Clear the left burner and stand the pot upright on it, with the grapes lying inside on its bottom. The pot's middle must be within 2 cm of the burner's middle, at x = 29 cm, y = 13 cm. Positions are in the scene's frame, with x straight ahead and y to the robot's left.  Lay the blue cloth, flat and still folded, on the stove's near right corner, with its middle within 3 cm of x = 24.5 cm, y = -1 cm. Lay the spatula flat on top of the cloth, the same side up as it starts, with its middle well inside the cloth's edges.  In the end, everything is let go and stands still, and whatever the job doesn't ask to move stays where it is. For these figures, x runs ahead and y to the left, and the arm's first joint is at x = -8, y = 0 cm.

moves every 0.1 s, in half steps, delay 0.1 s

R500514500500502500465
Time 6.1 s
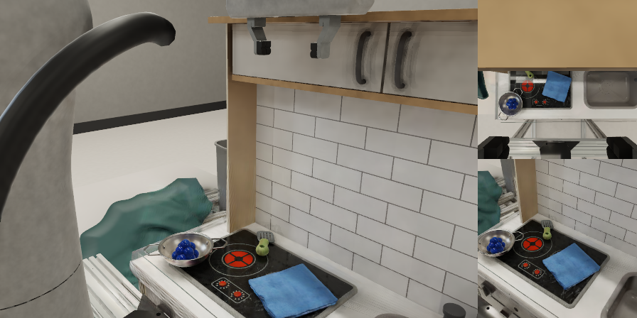C519 R514508374501600501566500425078e426424297

R498526500500504500465
R496556501502508500482
R494584499502510500500
R491592498500512500505
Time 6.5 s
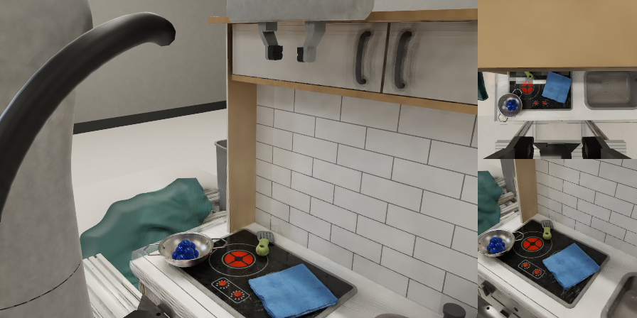C519 R514511374502600502565500424041e427424297

R491602498500514500500
R492604500500514500500
R492606502500516500500
R494584501500512500500
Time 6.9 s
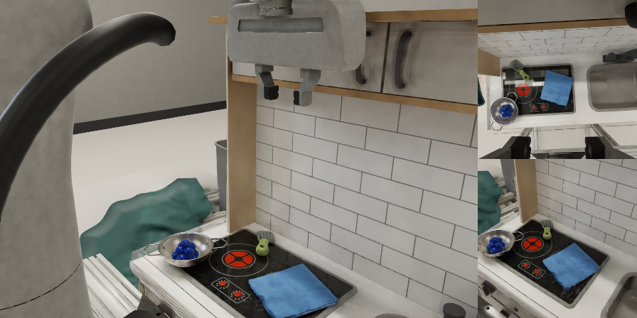C519 R513524374503600502561500421043e431422301

R494584501500514500500
R498588502502514500500
R498600502502516500500
R496582499500514502500
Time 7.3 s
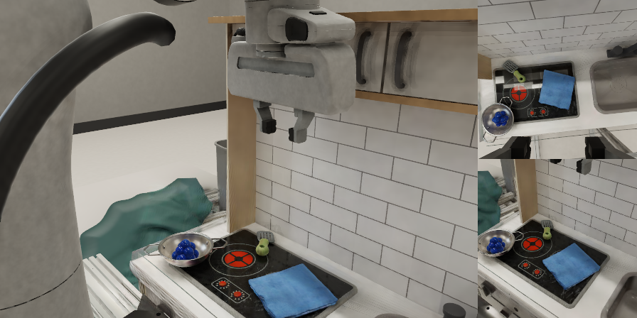C519 R513535374504600503557500418043e438419308

R496588501498514502500
R499592504500514502500
R501602506500516500500
R498584502500514502500
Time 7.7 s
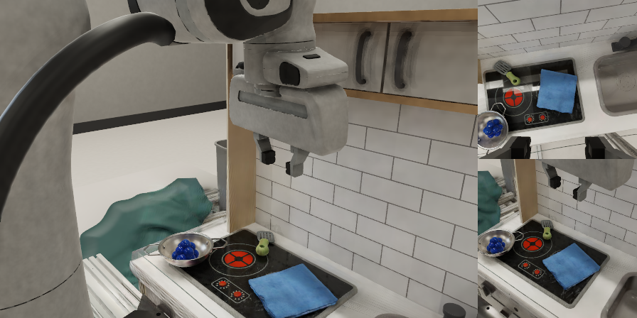C519 R512547375505600504553501415043e447417316

R500590502498514502500
R503594505500514502500
R504600507500514500500
R504586507500510502500
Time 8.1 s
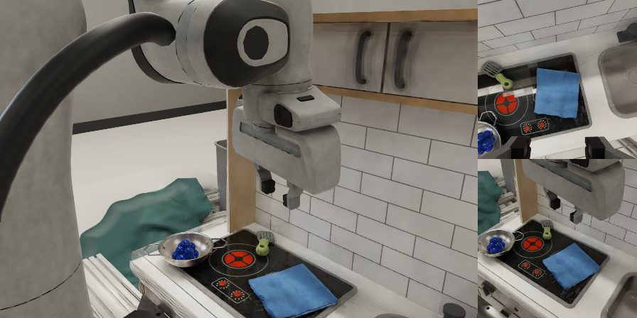C519 R512558375505600504547501412043e459418327

R504582509498510502500
R508574511500510502500
R508568511500508500500
R506562511500508502500
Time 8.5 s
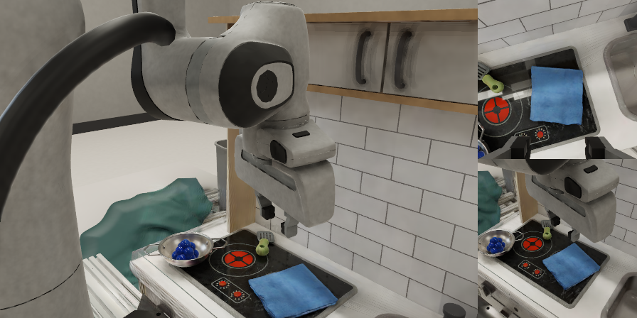C519 R513568375506600504543501410043e471422336

R504554509498506502500
R502546510
R504534507
R502530508500504500500
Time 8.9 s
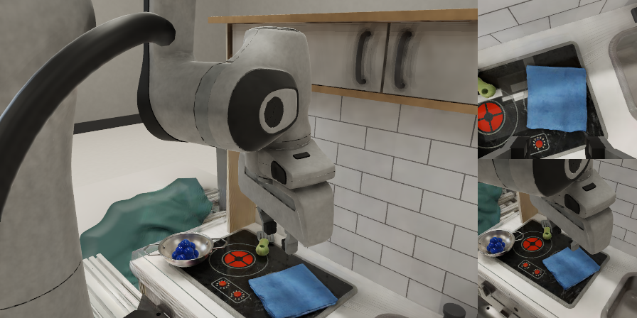C519 R513574376505600504541502409043e478426343

R501528506
R501528506
R501530504
R501528504
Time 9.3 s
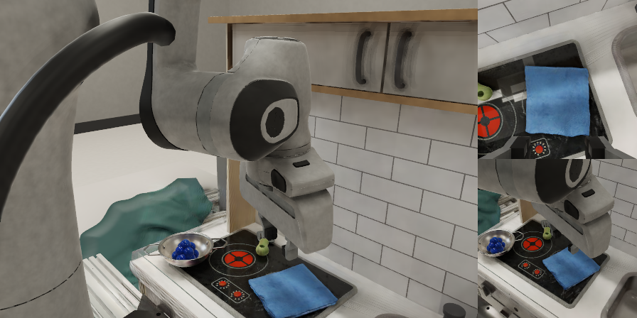C519 R514577377505600504540502408043e480428346

R501522504
R499518504
R499512504
R498510502
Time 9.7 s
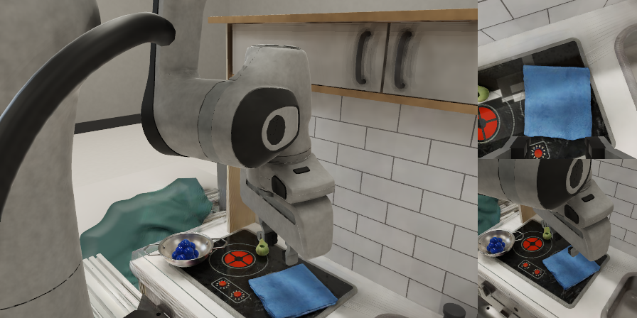C519 R514579377505600504540502408043e482429347

R498510502
R498510502
R498508502
R500506502
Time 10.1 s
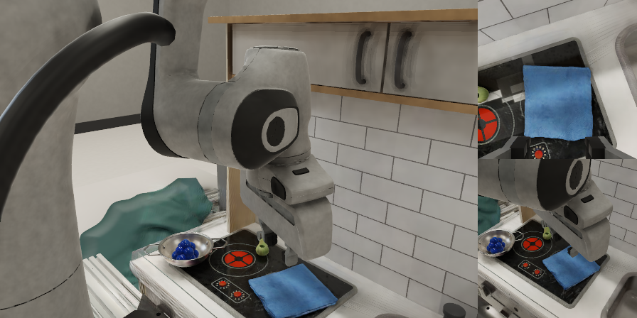C519 R514579377505600504539502408043e482429348

R500504500
hold
hold
hold
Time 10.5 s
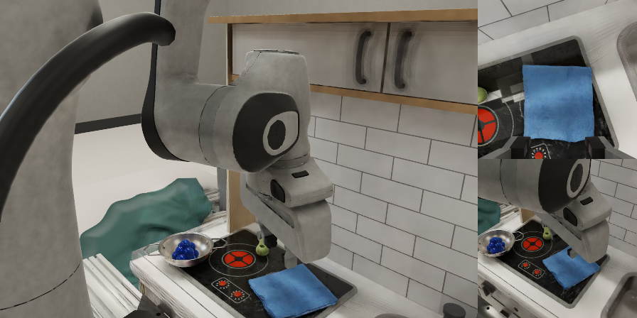C519 R514580377505600504539502408043e483430349

hold
R505506503
R509516504
R520540510
R529562514
R531572514
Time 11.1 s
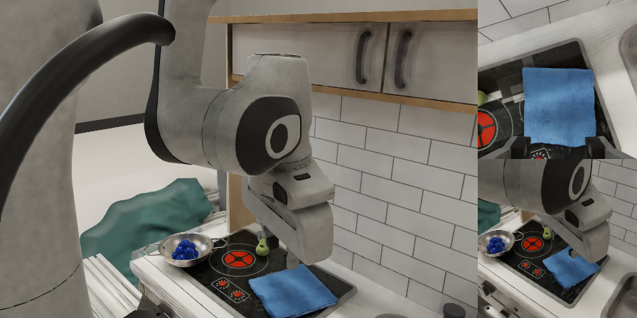C519 R515582378505600504539502408043e485432351

R531576512
R524572507
R517564505
R513554502
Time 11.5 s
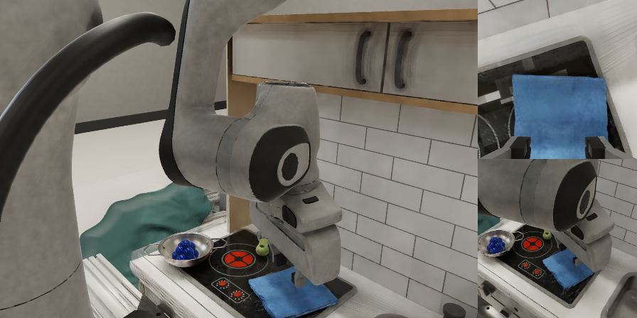C519 R518591380505600504540501408043e492440358

R508544500
R508528500
R506516499
R505506497
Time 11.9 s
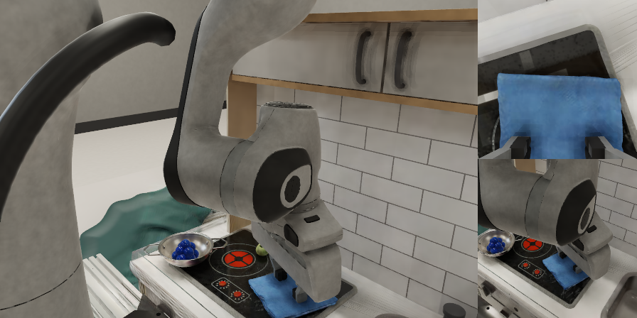C519 R519597380505600504540501408043e495446362

R503504495500498500500
R498504488500492500500
R492504481498486502500
R483504469496476503500
R477504458495470505500
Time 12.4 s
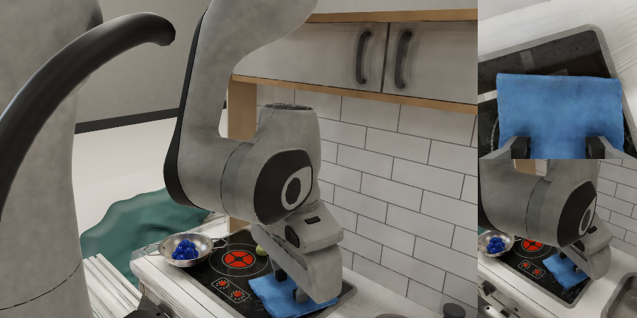C519 R519598380505600504543501410043e496446362

R477504460495476505500
R475504458495478505500
R473504459495478507500
R473504457495478507500
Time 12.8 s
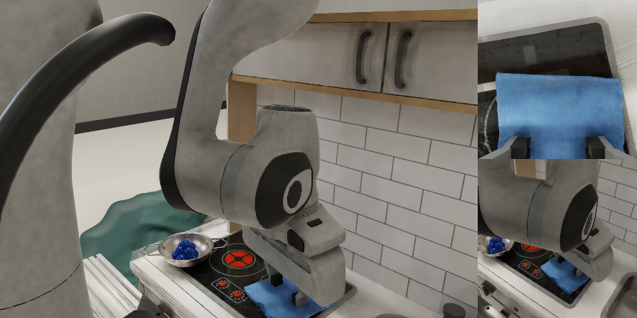C519 R517598377504600504553501415043e496446362

R475504458495482507500
R475504460493484507500
R475504460493484507500
R473504459493482507500
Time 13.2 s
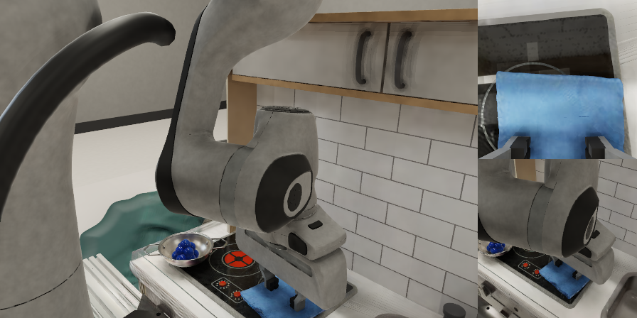C519 R516598375503600503559501420043e497446361

R471504459493484507500
R474504462493486507500
R477504468495490505500
R482504473495494505500
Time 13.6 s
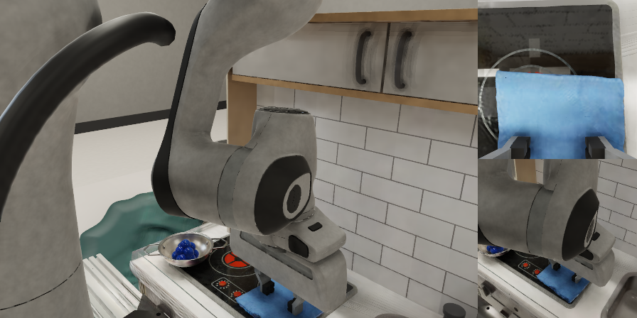C519 R514598372502600502564501423043e497446361

R483504475495496505500
R485504477495496505500
R485504478497496505500
R485504478497496505500
R485504478497496505500
R485504478497496505500
R485492478497496505500
R485480478497496505500
R487446484497496505500
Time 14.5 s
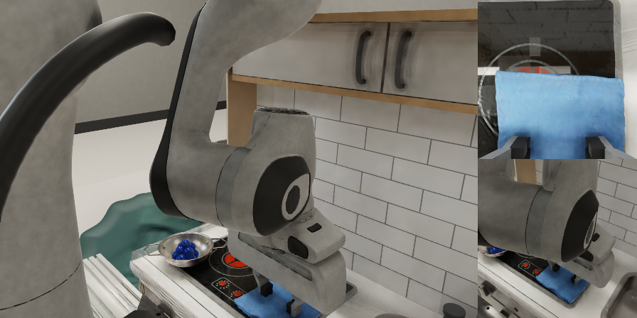C519 R513598372501600502565501424043e496445360

R490414490496496503500
R496404519500500498531
R499404547504504491531
R497420554504506489518
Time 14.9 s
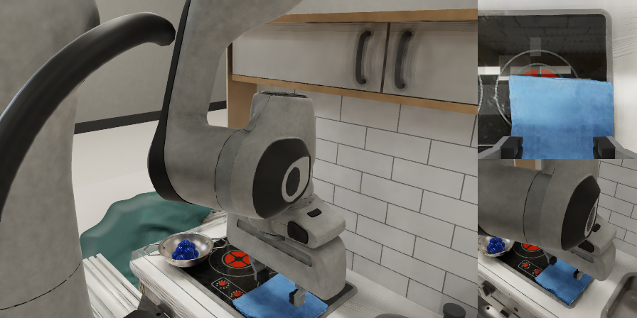C519 R514591373502600503565501424066e492440357

R491448567503508487500
R491470573503510487500
R493486577505512487500
R499494557504510489500
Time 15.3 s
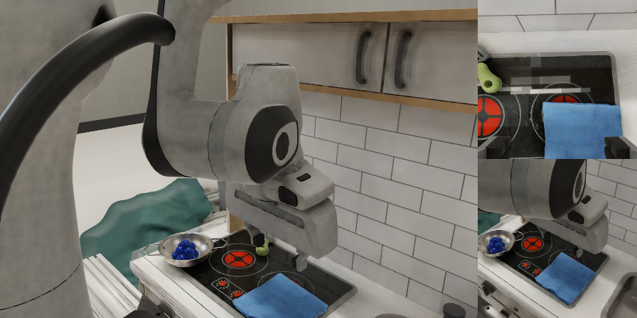C519 R513584384509599507563499423075e483435357

R506498550504508489500
R510504541504508489500
R512506538504508491500
R509508535504508491500
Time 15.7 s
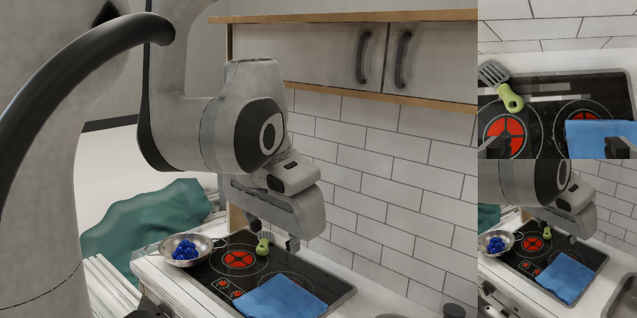C519 R513583393515598509561498421075e477435363

R508508531503508493500
R507506525503506493500
R506504517501506496500
R507504513501506496500
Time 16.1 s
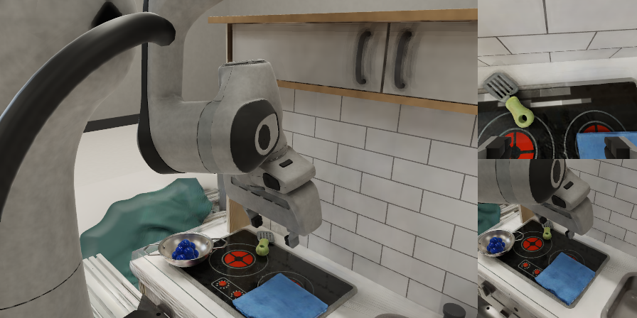C519 R514583398518598511560498420075e475437367

R507504513501506496500
R507502515501506496500
R505502515501506496500
R504502511501504496500
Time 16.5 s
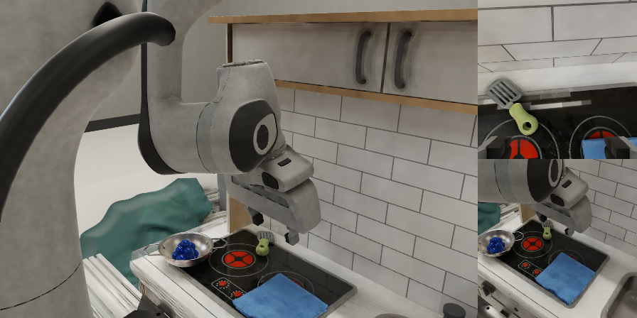C519 R514583400520597511559498419075e474438368

R503504505
R502504502
R504504497
R504502497
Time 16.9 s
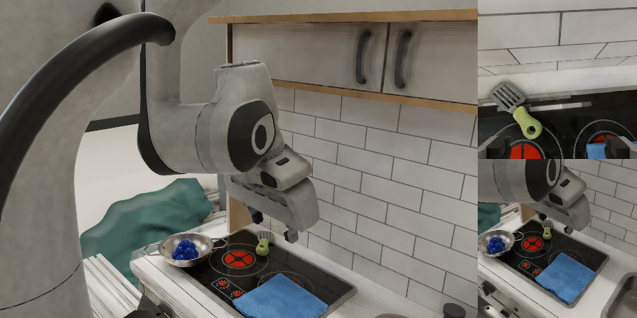C519 R514584401521597512559497419075e473439369

R504500497
hold
hold
hold
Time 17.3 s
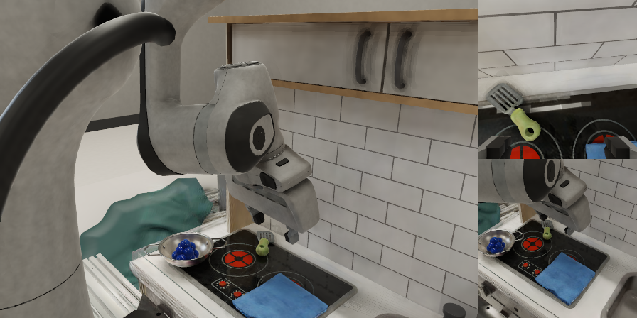C519 R514584401521597512557497418075e473439370

hold
hold
hold
R509508504
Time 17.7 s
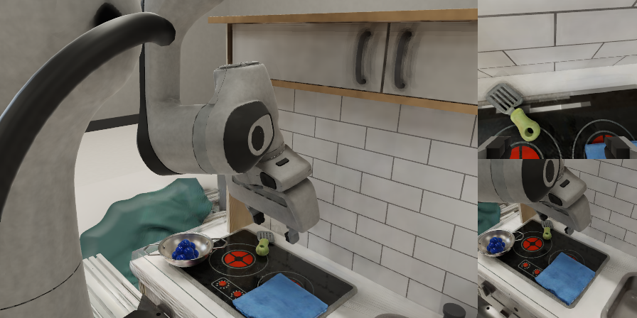C519 R515584401522597512557497418075e472439370

R516516509
R523528514
R525538513
R521542512
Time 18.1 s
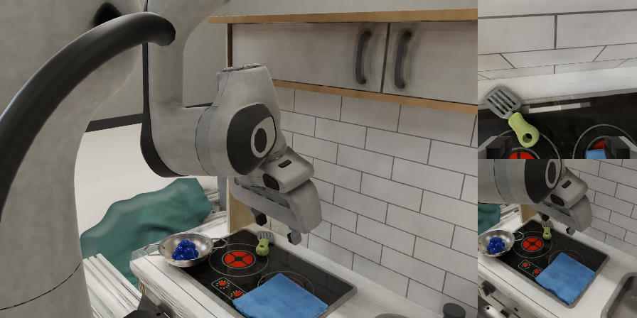C519 R516585402522597511557496418075e473441371

R516544509
R509542506
R505540505
R503536505
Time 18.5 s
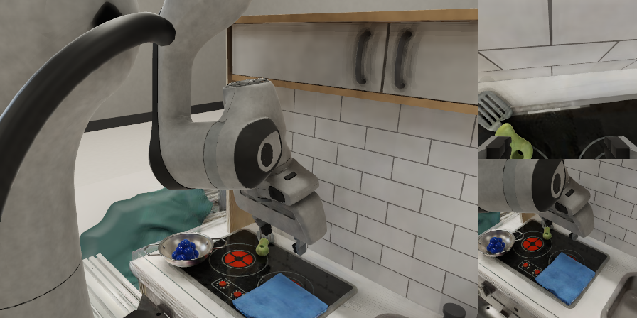C519 R518591403522597511557496418075e476446375

R503534505
R501524506
R501516506
R501510504
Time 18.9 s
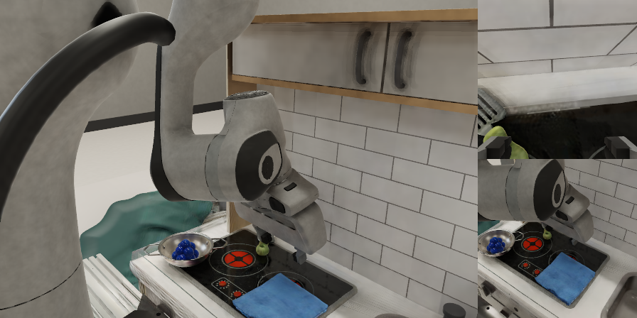C519 R518594403523597511558496419075e478449378

R501510504
R500510498
R499510494
R494508481
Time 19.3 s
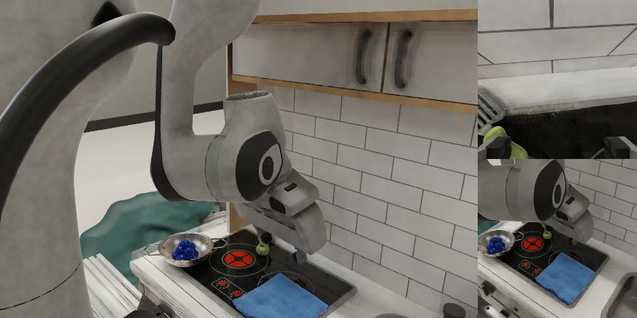C519 R519594403523597511558496419075e478449378

R492508469
R487508458
R485508448
R483508448
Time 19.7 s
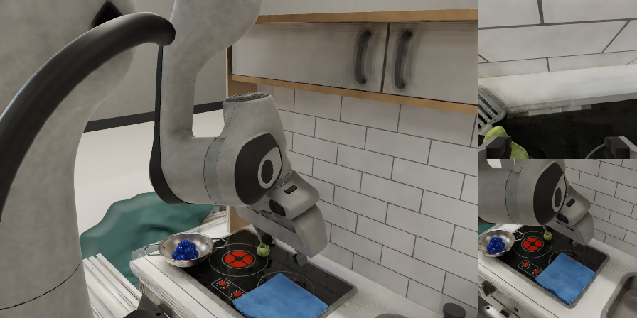C519 R519594401523596513557497418075e479450378

R484508454
R486508464497498505500
R488508472495498505500
R489496478495498505500
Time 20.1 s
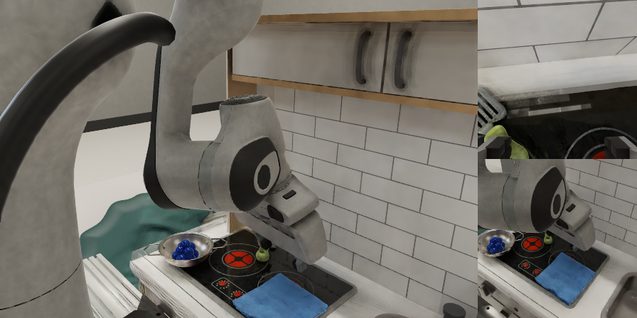C519 R518595398523596513556497418075e480450377

R490484480495498505500
R488450480497498505468
R488414482497498505468
R483416487495484505484
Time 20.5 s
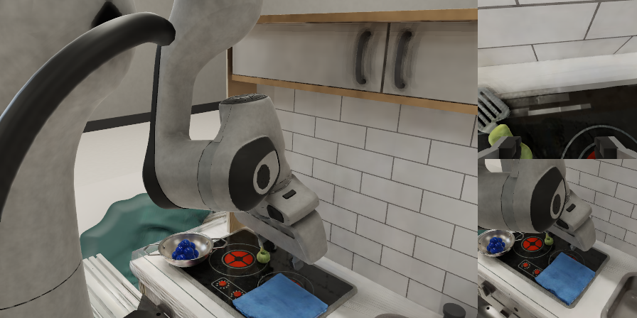C519 R518593397523596513557497418048e480448376

R478424492493470507506
R468446494494458509500
R468466492494452509500
R469480490494450509500
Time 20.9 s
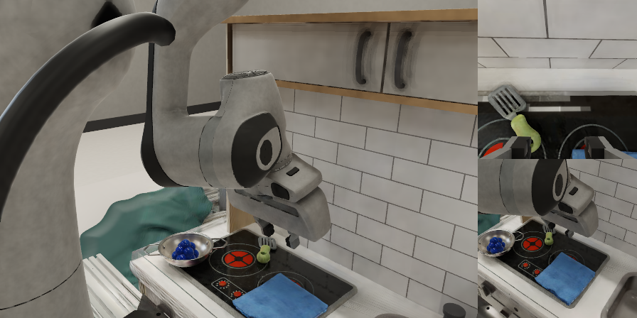C519 R516586398520597515568497427043e478441370

R472486492493450507500
R473486495493450507500
R473486497493450507500
R476484501493450507500
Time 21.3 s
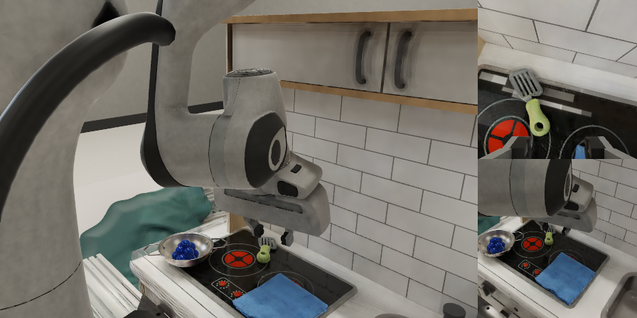C519 R513586398514597518584498446043e482440366

R480484502493450506500
R490482500493464504500
R491484498493466504500
R489484498493464504500
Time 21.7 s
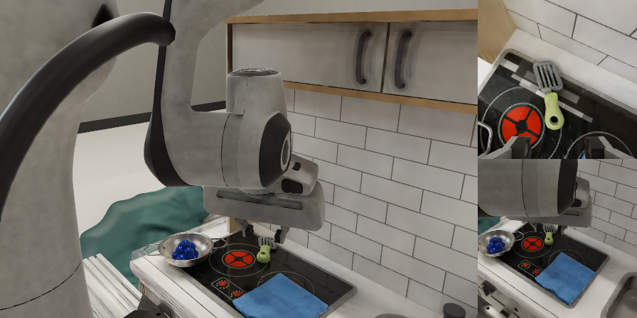C519 R509586399507598519594500465043e486439362

R489484498495468503500
R495484495494474501500
R500484492494484499500
R500484492494490499500
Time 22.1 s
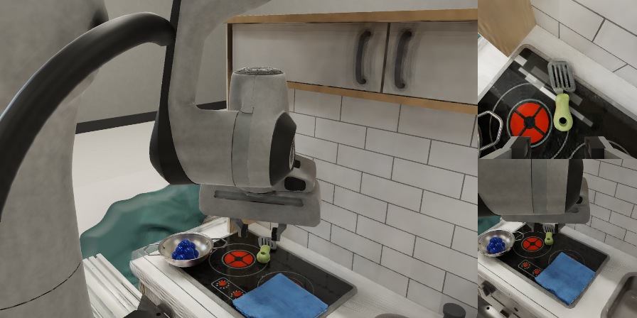C519 R508586400503598519598502478043e489439360

R500484492494494499500
R500484492494494499500
R502484491494494499500
R504486491
